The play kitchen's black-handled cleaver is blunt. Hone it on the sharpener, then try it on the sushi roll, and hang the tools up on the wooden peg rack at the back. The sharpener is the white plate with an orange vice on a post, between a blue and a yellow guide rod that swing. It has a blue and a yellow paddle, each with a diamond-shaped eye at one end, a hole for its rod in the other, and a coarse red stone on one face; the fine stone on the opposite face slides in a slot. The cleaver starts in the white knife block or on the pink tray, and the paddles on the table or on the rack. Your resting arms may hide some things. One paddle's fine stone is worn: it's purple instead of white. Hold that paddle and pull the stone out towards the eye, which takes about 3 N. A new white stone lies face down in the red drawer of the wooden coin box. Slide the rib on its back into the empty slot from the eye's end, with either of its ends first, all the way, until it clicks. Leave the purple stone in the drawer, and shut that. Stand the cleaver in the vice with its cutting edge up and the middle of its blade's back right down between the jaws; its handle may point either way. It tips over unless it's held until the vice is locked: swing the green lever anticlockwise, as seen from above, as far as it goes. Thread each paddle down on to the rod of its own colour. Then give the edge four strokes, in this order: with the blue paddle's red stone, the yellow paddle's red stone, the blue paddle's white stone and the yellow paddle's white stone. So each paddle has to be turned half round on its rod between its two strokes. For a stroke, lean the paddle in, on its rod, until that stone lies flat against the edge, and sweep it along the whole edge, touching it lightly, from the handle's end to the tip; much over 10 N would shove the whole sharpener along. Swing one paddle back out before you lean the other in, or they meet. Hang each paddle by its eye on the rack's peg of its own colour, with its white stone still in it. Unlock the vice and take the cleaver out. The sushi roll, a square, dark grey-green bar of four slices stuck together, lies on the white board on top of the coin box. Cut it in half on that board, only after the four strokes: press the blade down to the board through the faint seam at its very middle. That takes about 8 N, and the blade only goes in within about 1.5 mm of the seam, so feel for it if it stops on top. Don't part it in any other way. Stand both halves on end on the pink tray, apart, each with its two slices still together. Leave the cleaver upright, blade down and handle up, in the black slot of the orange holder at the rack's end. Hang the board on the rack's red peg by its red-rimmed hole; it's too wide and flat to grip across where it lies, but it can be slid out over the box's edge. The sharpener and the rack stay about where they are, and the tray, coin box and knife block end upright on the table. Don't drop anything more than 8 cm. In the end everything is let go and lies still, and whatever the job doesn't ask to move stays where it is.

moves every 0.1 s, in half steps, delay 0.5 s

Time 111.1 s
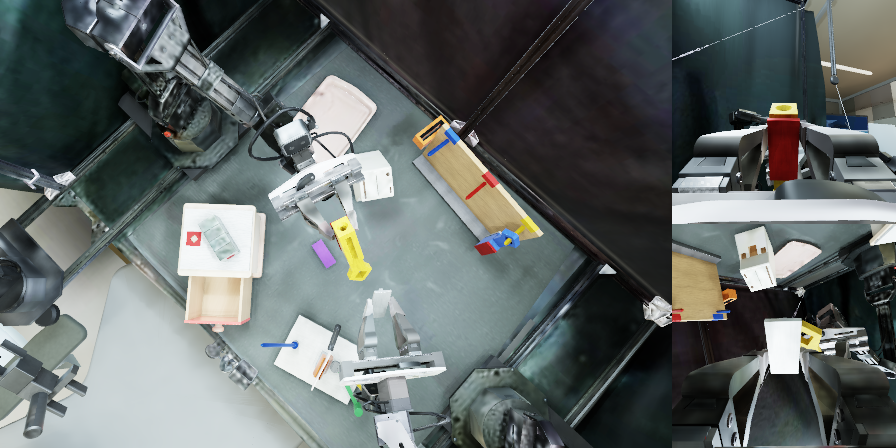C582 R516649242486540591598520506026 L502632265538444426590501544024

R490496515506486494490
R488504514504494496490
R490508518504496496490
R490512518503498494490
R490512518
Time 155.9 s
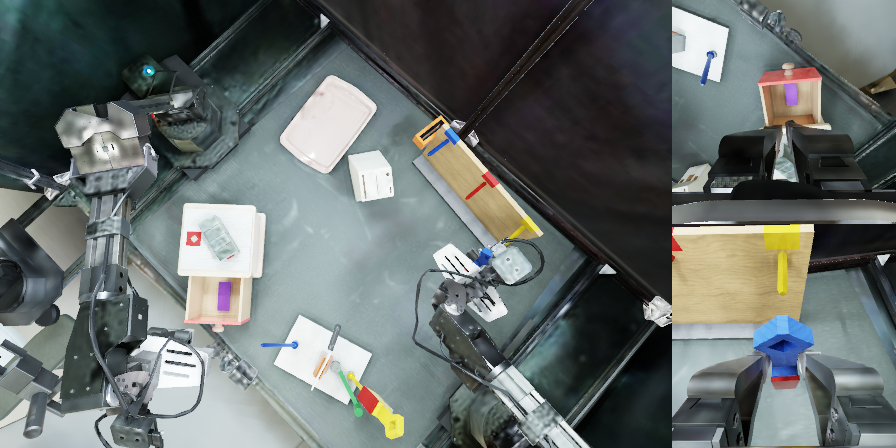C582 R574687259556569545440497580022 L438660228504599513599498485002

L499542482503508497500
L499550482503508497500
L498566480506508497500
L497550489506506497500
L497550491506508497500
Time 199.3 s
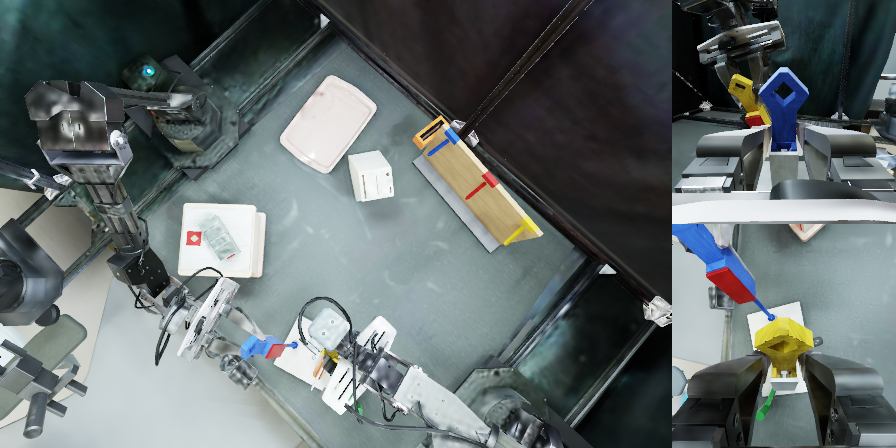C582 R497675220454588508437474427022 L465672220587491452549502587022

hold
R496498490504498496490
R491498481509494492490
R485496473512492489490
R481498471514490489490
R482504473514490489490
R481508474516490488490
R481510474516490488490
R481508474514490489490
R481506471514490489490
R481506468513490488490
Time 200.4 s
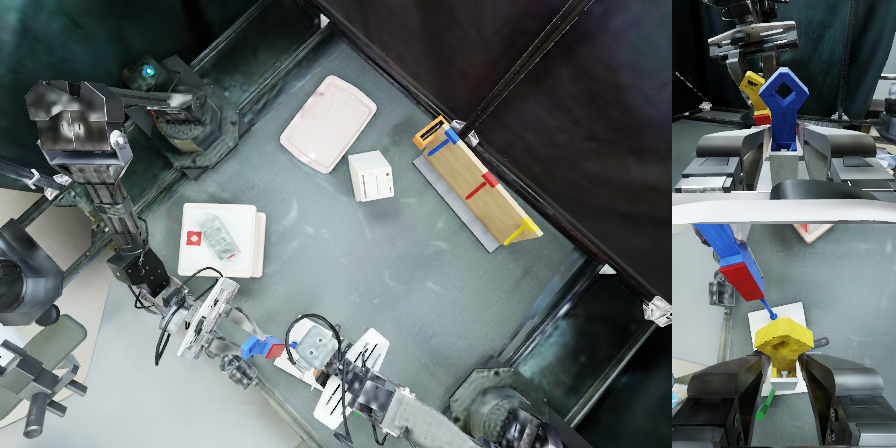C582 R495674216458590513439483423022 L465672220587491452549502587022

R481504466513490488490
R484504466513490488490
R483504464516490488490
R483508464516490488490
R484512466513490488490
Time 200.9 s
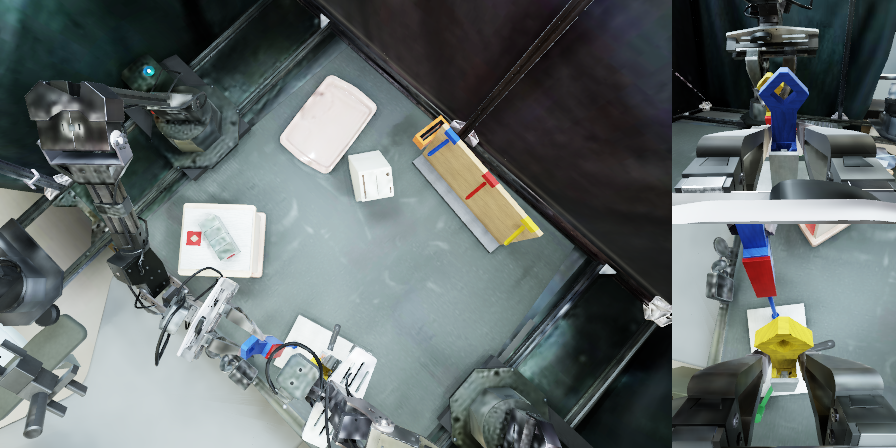C582 R492674212463591521443496418022 L465672219587491452549502587022

R485514467513490488490
R485512467514492489490
R487514466516492488490
R488514464515490486490
R488514464515490486490
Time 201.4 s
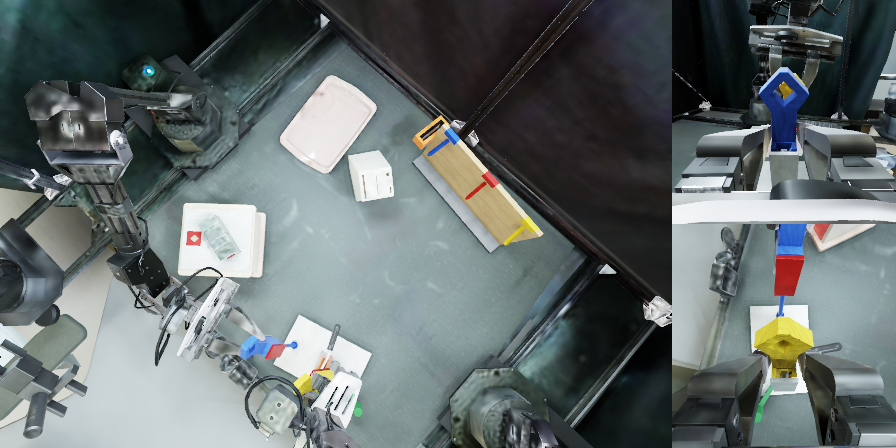C582 R488674206468590529449510414022 L465672219587491452549502587022

R494510473510494490490
R495510474509496492490
R496510479509496492490
R496512482509496492490
R498510486507498493490
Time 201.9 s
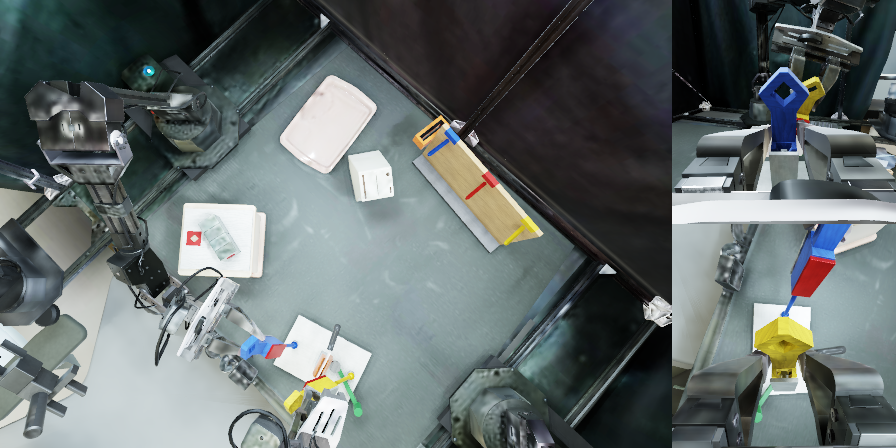C582 R485675200473589538457524413022 L465672219587491452549502587022

R499512487507498493490
R499510484507498493490
R498512480509496492490
R499512482507496493490
R500508489506498494490
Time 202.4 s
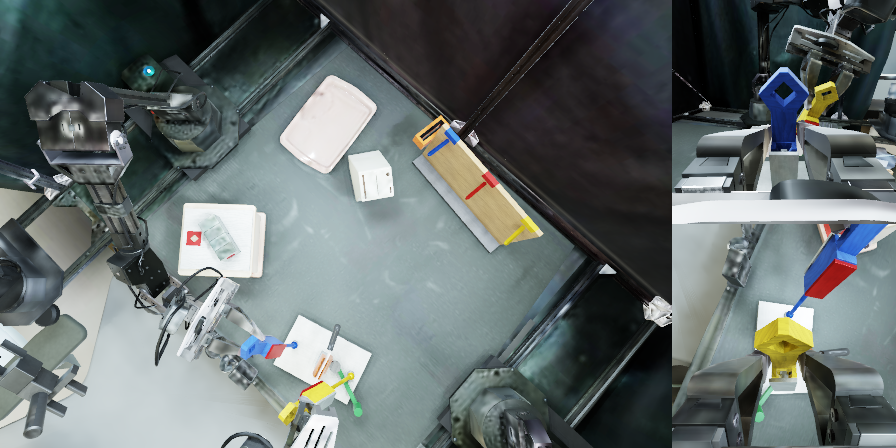C582 R483676196475587541461530413022 L465672219587491452549502587022

R503508492
R503504494
R503506494
R500500500500500500490
hold
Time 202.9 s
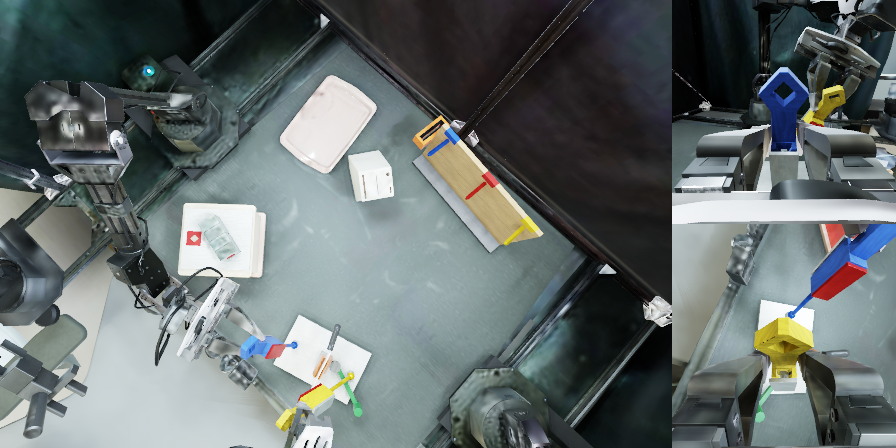C582 R482677194476586545465535413022 L465672219587491452549502587022

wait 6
R514496492505498509490 L497506503499500496490
R530492482508498517490 L491510505495500491490
R547482486506498530490 L493510504497502491533
R558472489503496538490 L494510503502502496533
R562470496500496541490 L497508503503500497527
R565474499500496541490 L503510506504498499508
R566480500500496541490 L506510506
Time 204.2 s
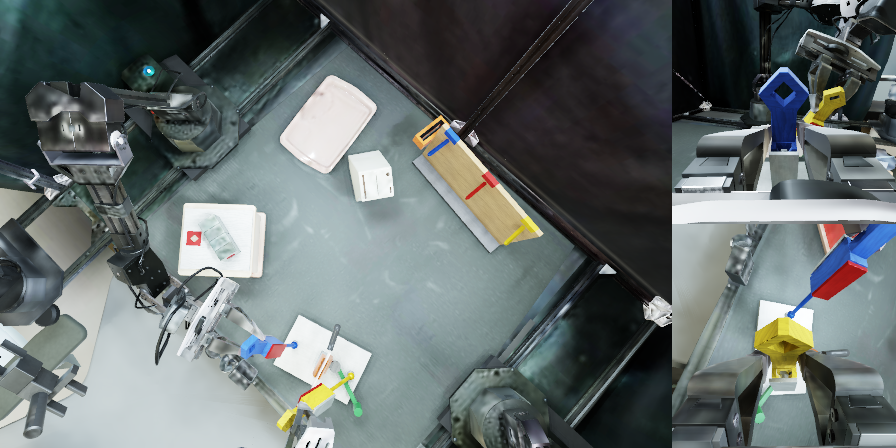C582 R484677193473584547463536415022 L465672220587489452548504587022

R566484500500496541490 L506510506
R568490502500496541490 L506506506512498513500
R566496503502494540490 L503502503518500527500
R564500503503494541490 L501492504520500536500
R564504503503494541490 L500484503519500537500
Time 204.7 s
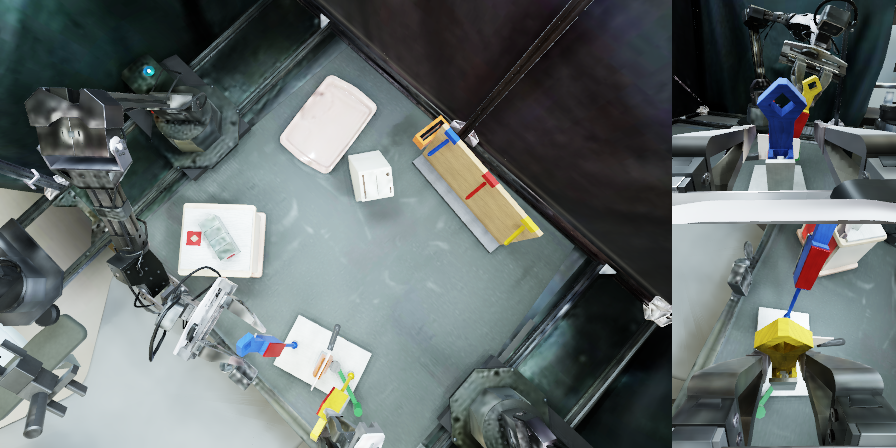C582 R496672192448572547454523414022 L463672219586487451550504587053

R562510504503496538490 L500480500517500539500
R562512504503496538490 L499476499515500539500
R545518501508496528490 L503472497513498540500
R527520496511496517490 L507474499513496540500
R511516497510498507533 L506472497513496540500
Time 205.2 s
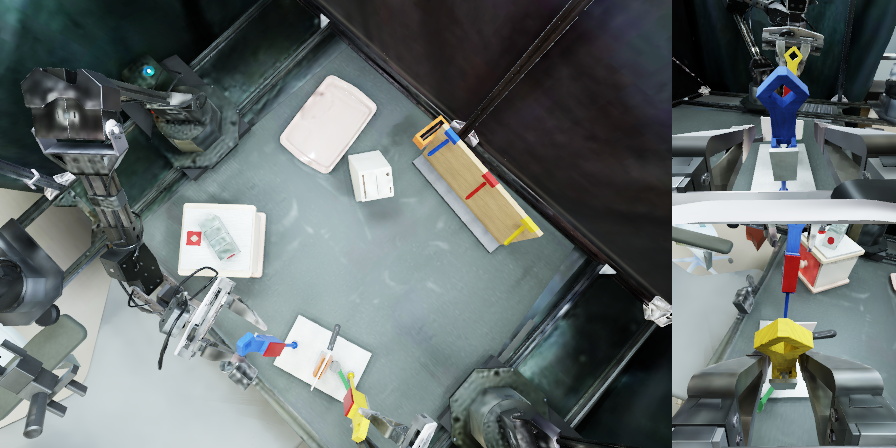C582 R511671193427552545450505413022 L463675221587510451549499587053

R506512500508500500533 L503472497512498541500
R504510504506500497527 L502470496512498541500
R503508506506502497508 L504470496512496541500
R504510507507502496500 L503468494512496541500
R504508507507502496500 L503468497513496540500
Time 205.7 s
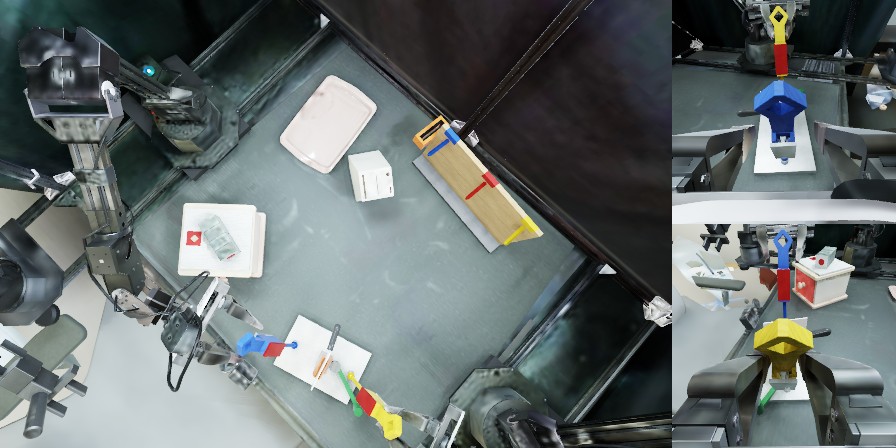C582 R519672192417535543452495412024 L462674221581539455549498587053

R504504504496500482500 L504470496513496540500
R504496499487500469500 L503476494513498540500
R503486500477502464500 L503480494515498539500
R501480499473504465500 L504480496515498539500
R500480497470504465500 L503480494516498540500
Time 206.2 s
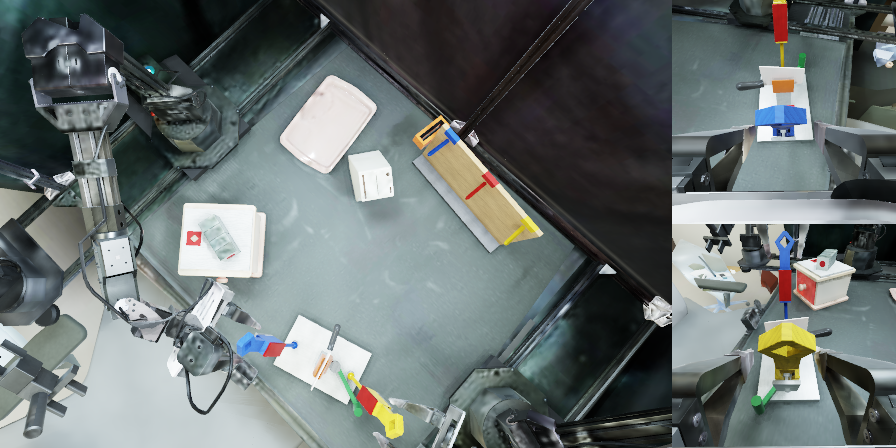C582 R519673192417534544452496412053 L461672221565567465549498587053

R500480494470504465500 L504480496516496540500
R500480494470504465500 L506482494509498524500
R500480492471504464500 L507484493501498510500
R502480493471506464500 L506486492
R500478492473504463500 L509486492
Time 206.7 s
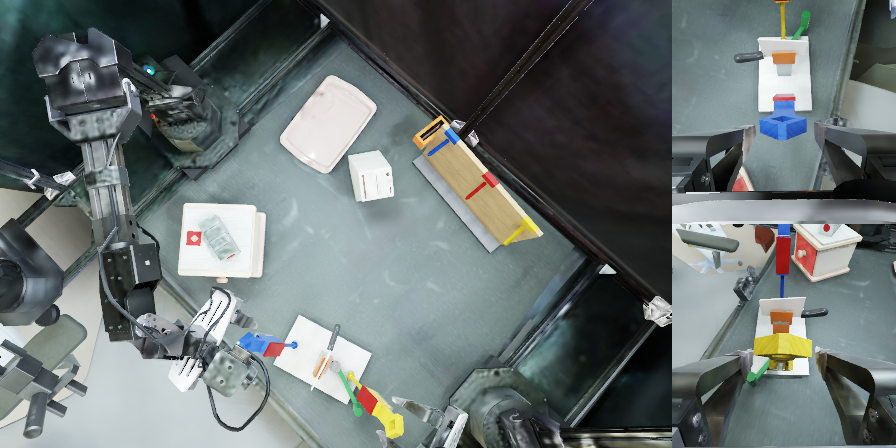C582 R521673192428558539453502412053 L460669222543588478548498587053

R500478494473504463500 L509486492
R500478494473502463500 L507488493
R499482496481502477500 L507490493496500498460
R496486496490502493500 L507492496497500500460
R494488497 L506496500497500500460
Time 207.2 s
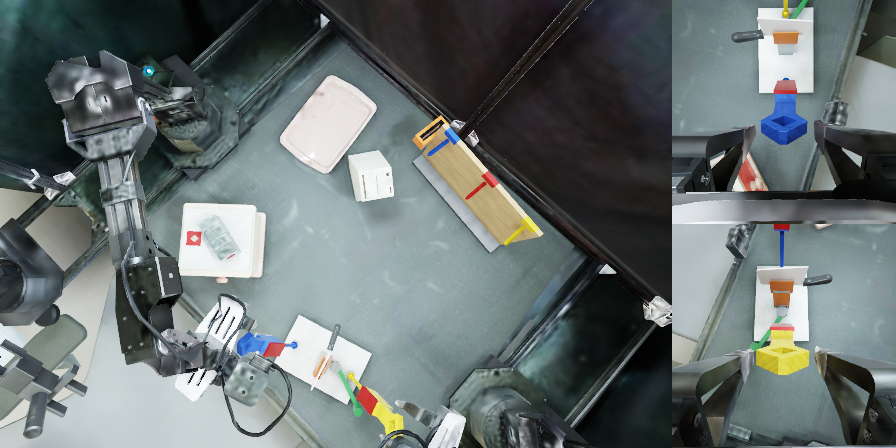C582 R522671192451583527452501412053 L460669222530594486547498588053

R493488498 L503498500497500500463
R493490498 L501498501500500500463
R493490498 L500500503500500500463
R496492498
R497494500
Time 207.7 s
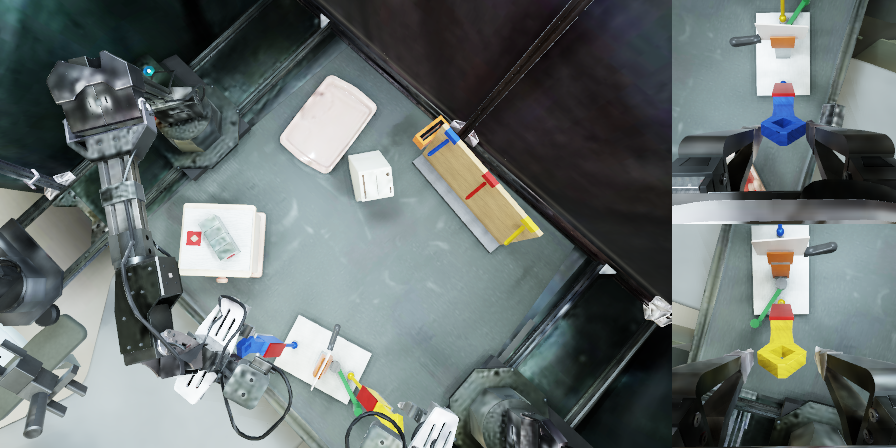C582 R523669191470594517451500413053 L461667221530594484547500588038

hold
hold
R500500500500500500460
R500498500500502500460
R500498503500502500460
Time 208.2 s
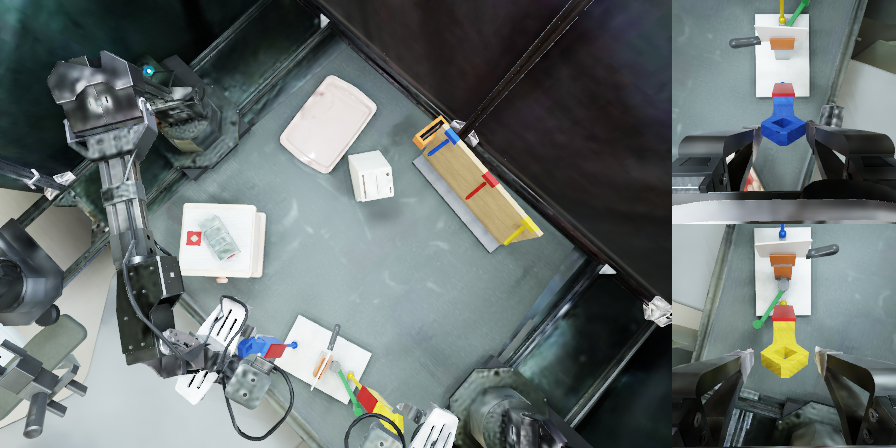C582 R523668191469594516451499413053 L461667221530594483547500588038

R499498501499500501463
R500500500500500500463
R500500500500500500463
hold
hold
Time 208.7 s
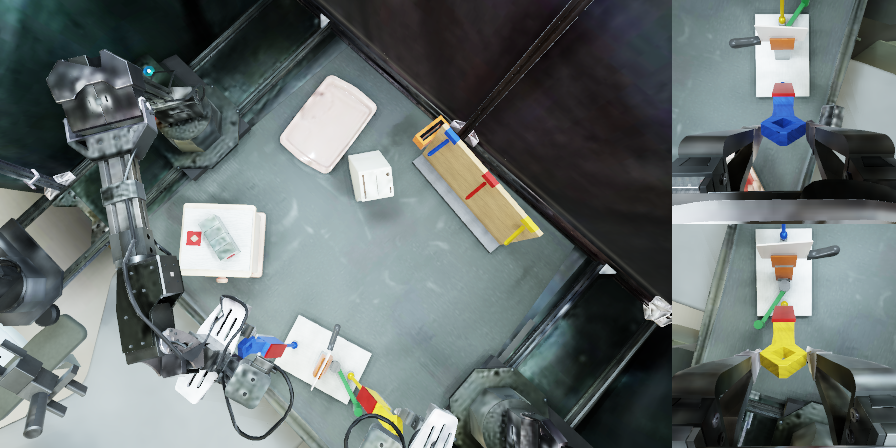C582 R522668191469594516451499413038 L461667221530594483547500588038

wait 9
R500500500514458495490 L500498500514542492490
R500500500529416487490 L500498500527584485490
R500500500536392483490 L501498499534608481490
R501502499537388481490 L499498496536614480490
R501502499537388481490 L499498493536614480490
R501502499539386480490 L499500493536614480490
R500502500537386481490 L499500493536612480490
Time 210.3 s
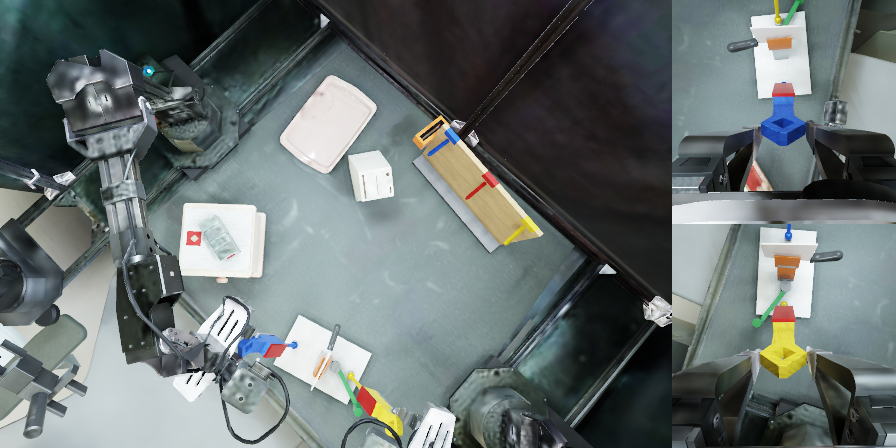C582 R522668191469594516465504406038 L461667222531594484561494579038

R501502499537388481490 L496502493536612480490
R503502500537388481490 L496502496536614480490
R504504499537388478490 L496502496534614481490
R504506499537388478490 L494500494534614481490
R507506499537388478490 L493502496536614483490
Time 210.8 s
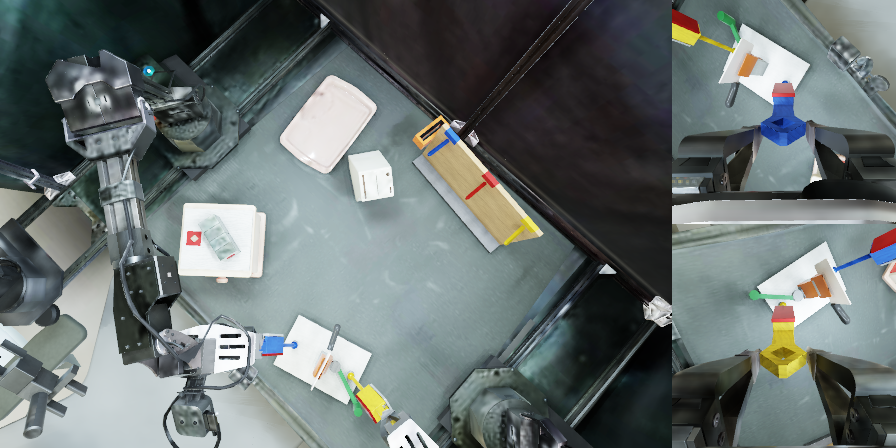C582 R521667191469594515553531421038 L461667223531594484595468496038

R507508499537388478490 L494500497536614483490
R508508500537386478490 L493500498536614483490
R508508500537386478490 L493500496534612481490
R507508502537388478490 L494500497534612481490
R507508502523432486490 L494502497523570489490
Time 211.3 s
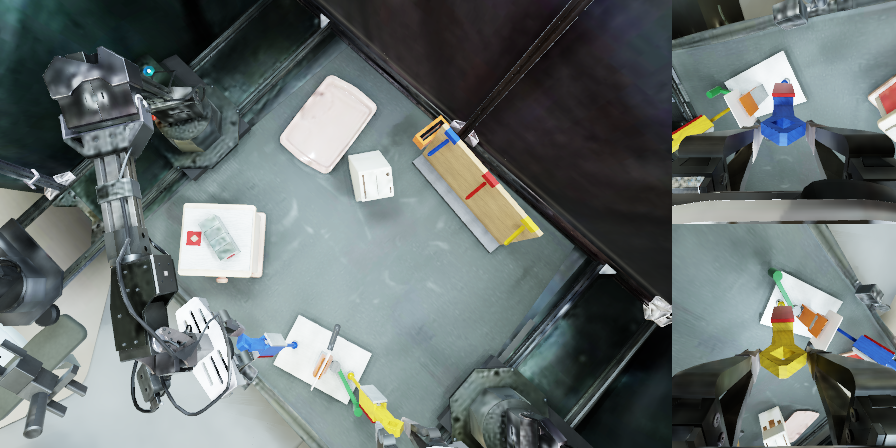C582 R521667190469594516595530505038 L462667224531593483545470416038

R508508503509474495490 L493504498509528497490
R508510503 L493504498
R507508504 L494504500
R506508503500502497517 L494504500501502501517
R506508503500502497517 L494504500501502501517
